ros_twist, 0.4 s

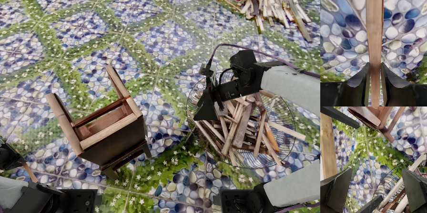R 291 -139 470, -1 83 -56, 83 -31 -47, 87. L 156 626 193, 16 15 -98, 78 -63 3, 17. Camera 23 4 986, 47 -1 -88, 0 -100 2

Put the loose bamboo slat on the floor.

right_twist: {linear: {x: -0.004, y: 0.093, z: -0.075}, angular: {x: 0.34, y: -0.19, z: 0.35}}
right_gripper: {position: 0.087}
left_twist: {linear: {x: -0.111, y: 0.043, z: -0.230}, angular: {x: 0.15, y: -0.04, z: 0.61}}
left_gripper: {position: 0.000}
